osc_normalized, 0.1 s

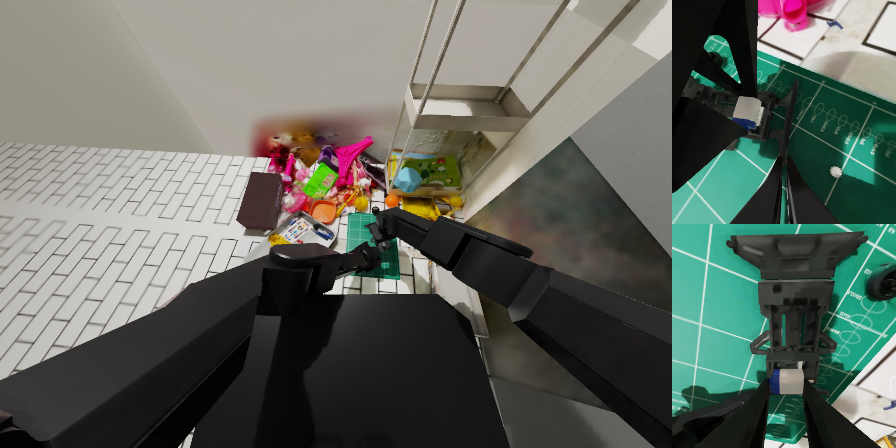R 548 -163 40, -4 -2 -100, 30 -95 0, 27. L 499 -138 19, 44 -56 -70, -87 -46 -18, 3. Base. Camera 218 26 753, 50 0 -87, 0 -100 0

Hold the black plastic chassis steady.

[-0.004, -0.008, -0.012, -0.005, 0.004, -0.004, 0.57, 0.000, 0.000, 0.000, 0.000, 0.000, 0.000, 1.00, 0.000, 0.000, 0.000]
